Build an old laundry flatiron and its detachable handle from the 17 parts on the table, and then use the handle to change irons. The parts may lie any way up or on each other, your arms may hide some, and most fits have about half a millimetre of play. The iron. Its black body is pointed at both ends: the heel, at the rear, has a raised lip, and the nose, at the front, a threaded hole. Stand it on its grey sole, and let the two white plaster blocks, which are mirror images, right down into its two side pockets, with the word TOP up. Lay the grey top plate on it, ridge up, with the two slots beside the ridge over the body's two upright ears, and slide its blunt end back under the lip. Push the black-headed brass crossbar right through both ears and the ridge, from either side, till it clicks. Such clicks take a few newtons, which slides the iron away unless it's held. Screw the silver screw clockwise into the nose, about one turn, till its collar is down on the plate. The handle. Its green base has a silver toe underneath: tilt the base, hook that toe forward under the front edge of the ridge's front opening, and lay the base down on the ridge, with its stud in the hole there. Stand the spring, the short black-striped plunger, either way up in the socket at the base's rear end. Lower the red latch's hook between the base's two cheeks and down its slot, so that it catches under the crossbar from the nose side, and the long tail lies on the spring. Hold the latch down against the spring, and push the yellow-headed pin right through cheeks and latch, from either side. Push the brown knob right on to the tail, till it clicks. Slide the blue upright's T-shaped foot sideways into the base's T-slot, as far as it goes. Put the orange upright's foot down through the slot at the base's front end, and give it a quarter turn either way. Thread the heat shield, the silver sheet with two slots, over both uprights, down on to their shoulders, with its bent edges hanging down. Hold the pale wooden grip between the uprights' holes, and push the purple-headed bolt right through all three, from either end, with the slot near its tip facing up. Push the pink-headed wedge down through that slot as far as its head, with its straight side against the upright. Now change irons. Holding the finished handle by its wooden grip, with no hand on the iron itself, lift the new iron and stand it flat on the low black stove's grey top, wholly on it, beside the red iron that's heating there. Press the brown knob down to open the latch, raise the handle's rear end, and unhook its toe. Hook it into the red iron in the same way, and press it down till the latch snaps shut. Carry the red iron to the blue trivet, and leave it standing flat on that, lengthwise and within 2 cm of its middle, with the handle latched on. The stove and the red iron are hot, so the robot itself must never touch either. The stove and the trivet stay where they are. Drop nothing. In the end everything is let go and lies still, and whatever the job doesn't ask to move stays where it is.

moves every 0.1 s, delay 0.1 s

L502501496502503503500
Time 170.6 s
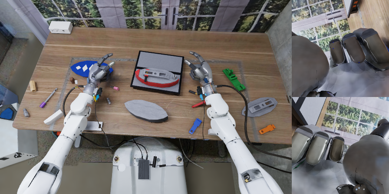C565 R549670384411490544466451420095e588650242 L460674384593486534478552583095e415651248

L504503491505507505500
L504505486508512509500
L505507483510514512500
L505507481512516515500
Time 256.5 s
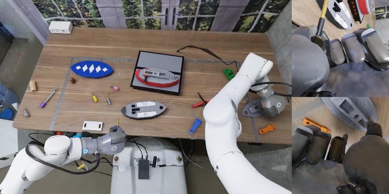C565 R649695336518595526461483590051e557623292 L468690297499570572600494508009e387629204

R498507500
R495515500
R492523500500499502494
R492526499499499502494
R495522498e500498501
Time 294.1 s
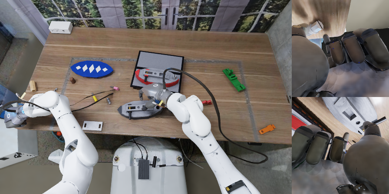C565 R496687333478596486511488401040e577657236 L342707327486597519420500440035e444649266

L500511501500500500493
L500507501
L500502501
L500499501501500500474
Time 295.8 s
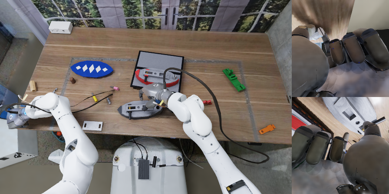C565 R497686333477596485512488402040e578656237 L342710327486597520420501440015e445649266

R545497527
R550496531501501499490
R550496530501502499490
R539497524
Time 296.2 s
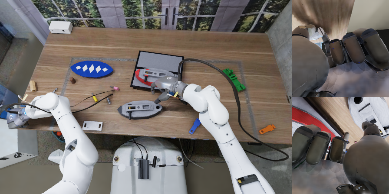C565 R512685342477596485513488402034e585653240 L342710327486597520420501440015e445649266

R529498518
R514499509
R507500504
hold
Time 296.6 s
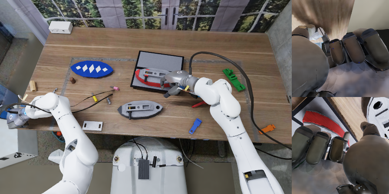C565 R521684347478596486511488401032e589650243 L342710327486597520420501440015e444649266

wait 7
L500490500
L500479501
L500464508501502504490
L502455515501504506490
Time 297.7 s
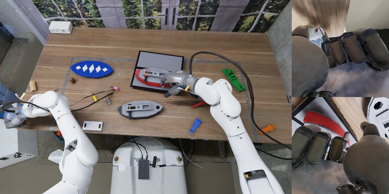C565 R522684348478596486511488401032e589650243 L341704327485597520420500441016e445649266

L504448524501507509490
L505444531502510512490
L506442534502511514490
L506442533502511514490
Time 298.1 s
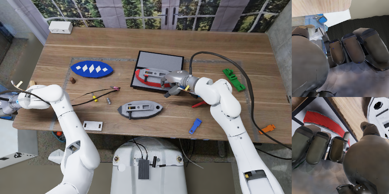C565 R522684348478596486511488401032e589650243 L342683336473594523415488449016e446649265

L506442533502511513490
L506442532501510513490
L507442533501511513490
L507441534502511514490
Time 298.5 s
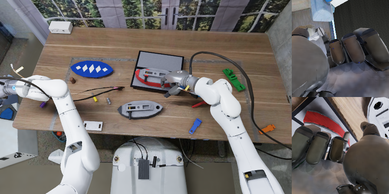C565 R522684348478596486511488401032e589650243 L344659348460587529412472461016e445650264

L509440532502511515490
L513441531501512515490e484501498
L520442530501513517490e483504493
L526445529500514518490
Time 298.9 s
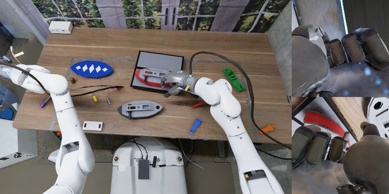C565 R522684348478596486511488401032e589650243 L348635361448576538415454474016e441650264

L535451528499515519490
L538451524499515520490
L545457521499516520490
L549460519499516521490
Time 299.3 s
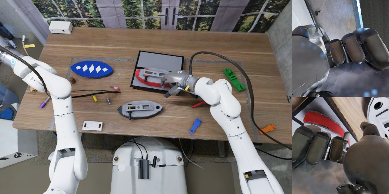C565 R522684348478596486511488401032e589650243 L361615371438561549427432492016e435652259

L555466517498517521490
L557470515497517520490
L560474511497516520490
L562477509498516521490
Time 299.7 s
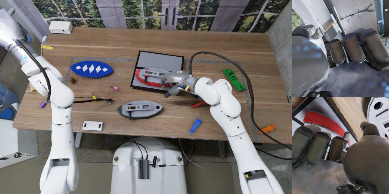C565 R522684348478596486511488401032e589650243 L383600378435543563450414508016e428654252

L564480508498516521490e474497486
L564483507497515520490e473494490
L566486505497515519490
L567487503497515519490
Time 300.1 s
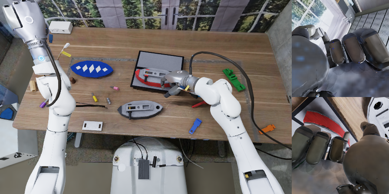C565 R522684348478596486511488401032e589650243 L408592381440527575480404519016e418653247

L567490501497515519490
L567491500497515520490
L567493500497515520490
L566493499497515520490
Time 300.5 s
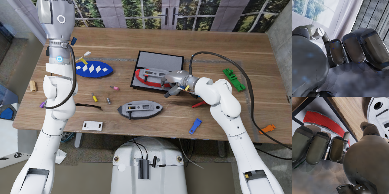C565 R522684348478596486511488401032e589650243 L435589382451516586512404525016e410649246

L567497497497515520490
L567499495497516520490
L566504492496516520490
L564507491496516521490
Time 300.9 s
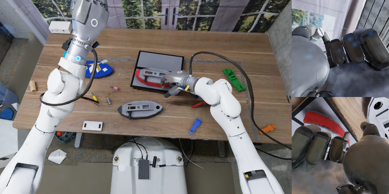C565 R522684348478596486511488401032e589650243 L462590380467509594544414524016e402642251

L563514488496516521490e484474521
L560519485496516522490e487474522
L555528482496516521490
L550533480495515520490
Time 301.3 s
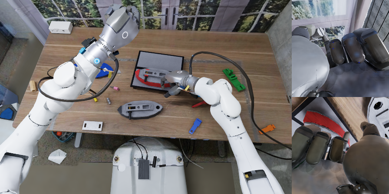C565 R522684348478596486511488401032e589650243 L487598375486509599573433516016e397633259

L541542477495514519490
L536545474495513518490
L527552473495511516490
L522554472495510514490
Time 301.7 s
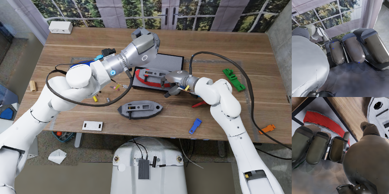C565 R522684348478596486511488401032e589650243 L502615366502514599590456505016e396628263

L515558472494509513490
L513560471495508512490
L510561470495507511490
L510563468494508511490
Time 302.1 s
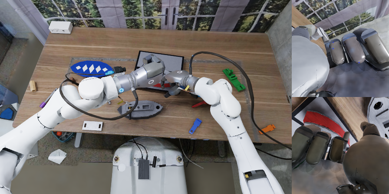C565 R522684348478596486511488401032e589650243 L508638355510521597596473496016e394628261

L510562469494508511490
L509562469494507511490
L509562469494507511490
L510561469494507511490
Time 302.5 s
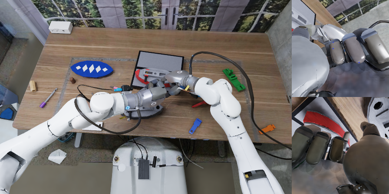C565 R522684348478596486511488401032e589650243 L511662343515530594599488488016e395631259

L509554474494506509490
L508548478495505507490
L505536488498503504490
L503529494e503503500
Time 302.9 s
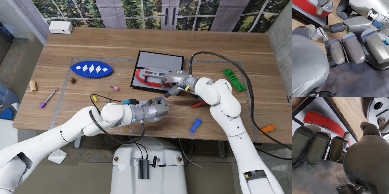C565 R522684348478596486511488401032e589650243 L514683334518537591598500481016e398634259

L502515497e501501501
L500506499
L500499502
L500499502
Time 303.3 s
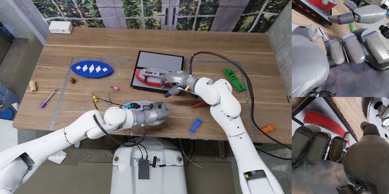C565 R522684348478596486511488401032e589650243 L514688333519538591598500480016e398635258

L500499502
L500499502
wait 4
L500502501499500498490
L500504502499500497490
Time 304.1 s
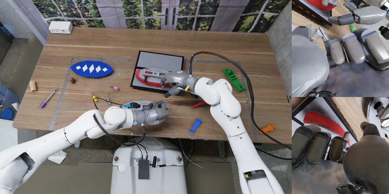C565 R522684348478596486511488401032e589650243 L515688333519538591598499480016e398635258

L499505501
L498506500499500499490
L499506499
L499506499
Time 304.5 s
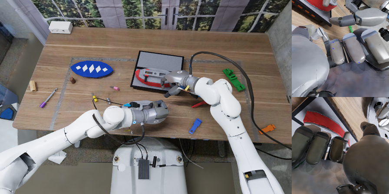C565 R522684348478596486511488401032e589650243 L515689334520538590598496480016e398635258

L499506498
L500505498
L501505498
L501505498
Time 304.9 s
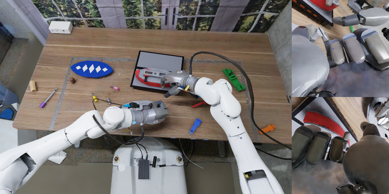C565 R522684348478596486511488401032e589650243 L514691334520538590598497480016e398636258

L501506498
L500508498
L500500500500500500490
L500500500
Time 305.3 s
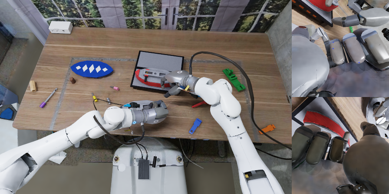C565 R522684348478596486511488401032e589650243 L515691335520537591598496480016e399636258

hold
hold
hold
L499498499
L499495498
